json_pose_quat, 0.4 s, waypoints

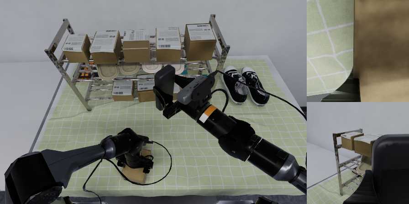R 300 -16 406, 73 69 0, 69 -73 -1, 62. L 163 103 43, -14 4 -99, -23 -97 -1, 78. Camera -5 7 749, 58 3 -82, 0 -100 -3
{"right": {"position": [0.300, -0.016, 0.406], "rotation": [0.264, -0.659, -0.257, -0.656], "gripper": 0.062}, "left": {"position": [0.163, 0.103, 0.043], "rotation": [0.014, -0.990, 0.116, 0.073], "gripper": 0.078}}

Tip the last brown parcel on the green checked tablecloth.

{"right": {"gripper": 0.021}, "left": {"position": [0.175, 0.101, 0.084], "rotation": [-0.020, -0.993, 0.115, -0.017], "gripper": 0.076}}
